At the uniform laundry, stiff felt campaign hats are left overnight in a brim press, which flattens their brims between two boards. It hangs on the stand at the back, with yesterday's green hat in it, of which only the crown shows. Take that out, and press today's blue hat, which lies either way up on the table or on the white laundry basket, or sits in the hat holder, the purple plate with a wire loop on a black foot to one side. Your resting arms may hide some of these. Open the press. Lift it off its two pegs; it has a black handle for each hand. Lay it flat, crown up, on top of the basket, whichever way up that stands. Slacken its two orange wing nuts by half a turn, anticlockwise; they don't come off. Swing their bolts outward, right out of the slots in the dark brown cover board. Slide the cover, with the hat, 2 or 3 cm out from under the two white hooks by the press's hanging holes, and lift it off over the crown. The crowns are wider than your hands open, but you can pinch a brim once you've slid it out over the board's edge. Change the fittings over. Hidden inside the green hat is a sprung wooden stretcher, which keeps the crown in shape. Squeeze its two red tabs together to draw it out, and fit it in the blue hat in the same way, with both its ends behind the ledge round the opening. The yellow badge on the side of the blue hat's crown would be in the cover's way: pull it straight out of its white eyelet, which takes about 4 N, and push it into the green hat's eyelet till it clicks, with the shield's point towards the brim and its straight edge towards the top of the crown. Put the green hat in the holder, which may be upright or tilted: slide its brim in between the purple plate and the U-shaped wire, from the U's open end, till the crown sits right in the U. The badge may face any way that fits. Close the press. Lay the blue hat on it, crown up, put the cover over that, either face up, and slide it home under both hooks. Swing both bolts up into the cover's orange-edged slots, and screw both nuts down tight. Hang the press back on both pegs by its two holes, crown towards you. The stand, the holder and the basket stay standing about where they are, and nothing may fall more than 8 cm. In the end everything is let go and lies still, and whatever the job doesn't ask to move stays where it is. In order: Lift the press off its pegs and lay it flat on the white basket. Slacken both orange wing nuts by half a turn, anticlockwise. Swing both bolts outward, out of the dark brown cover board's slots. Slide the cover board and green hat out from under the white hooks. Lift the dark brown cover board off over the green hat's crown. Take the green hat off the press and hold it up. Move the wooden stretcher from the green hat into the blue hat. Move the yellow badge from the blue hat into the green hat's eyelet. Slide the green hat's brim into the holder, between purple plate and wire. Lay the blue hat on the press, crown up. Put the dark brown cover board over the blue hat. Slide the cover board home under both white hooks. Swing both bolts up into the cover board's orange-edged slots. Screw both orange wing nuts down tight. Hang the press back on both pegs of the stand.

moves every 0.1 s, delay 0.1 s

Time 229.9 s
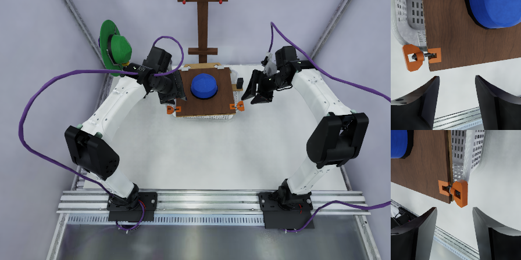C562 R547664377448578535584555501050 L474655374531582548592462505050

R498499502 L469525498491512480500
R498500502 L484527490490510484500
L495525486490509486500
L506517483491509489500
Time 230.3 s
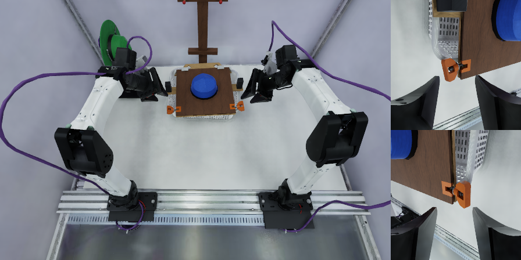C562 R546664378447577535582557501050 L457660380542578547587450506050

L512509481492508490500
L515505481493508492500
L516505480493507492500
L515505480493507492500
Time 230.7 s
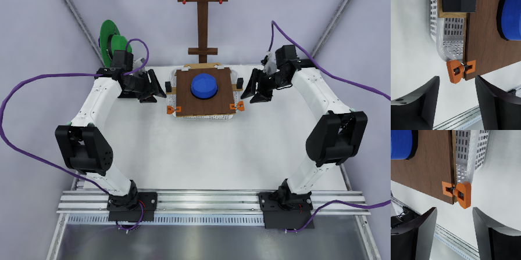C562 R546664378446577535582557500050 L456661380544577546585448505050

L515505480492507492500
L514505481493506493500
L511503484494505494500
L508503487495503496500
